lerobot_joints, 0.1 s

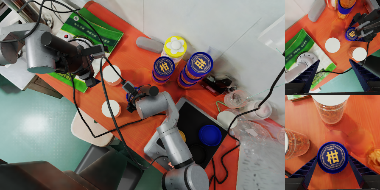R joints -60 -22 58 -70 -63 61 -118, 406 51 27, 8 45 -89, 98 -17 0, 94. L joints -51 79 -43 -116 79 70 77, 393 231 197, 27 -21 -94, -62 -79 0, 103. Camera 293 -59 885, 16 10 -98, 52 -85 0
{"right_j1.pos": -60.0, "right_j2.pos": -21.7, "right_j3.pos": 57.5, "right_j4.pos": -70.2, "right_j5.pos": -63.3, "right_j6.pos": 61.3, "right_j7.pos": -117.7, "right_grip.pos": 91, "left_j1.pos": -51.3, "left_j2.pos": 78.8, "left_j3.pos": -43.5, "left_j4.pos": -115.8, "left_j5.pos": 79.1, "left_j6.pos": 70.1, "left_j7.pos": 77.0, "left_grip.pos": 99}

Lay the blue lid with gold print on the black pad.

{"right_j1.pos": -60.3, "right_j2.pos": -23.8, "right_j3.pos": 56.8, "right_j4.pos": -74.0, "right_j5.pos": -63.7, "right_j6.pos": 63.1, "right_j7.pos": -116.1, "right_grip.pos": 51, "left_j1.pos": -51.3, "left_j2.pos": 78.8, "left_j3.pos": -43.5, "left_j4.pos": -115.8, "left_j5.pos": 79.1, "left_j6.pos": 70.1, "left_j7.pos": 77.0, "left_grip.pos": 100}
